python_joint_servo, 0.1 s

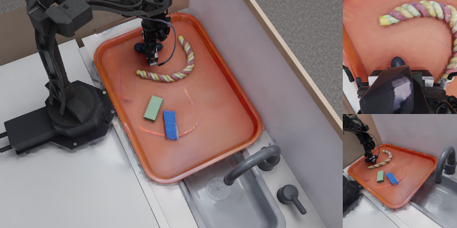R joints 24 7 40 1 44 38, 229 104 78, 0 0 -100, -25 -97 0, 25. Camera 68 -390 882, 16 35 -92, 91 -40 0
arm.servo_j([0.416, 0.123, 0.691, 0.014, 0.760, 0.656])
arm.gripper.move(0.025)

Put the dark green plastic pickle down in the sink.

arm.servo_j([0.418, 0.027, 0.642, 0.008, 0.895, 0.655])
arm.gripper.move(0.000)
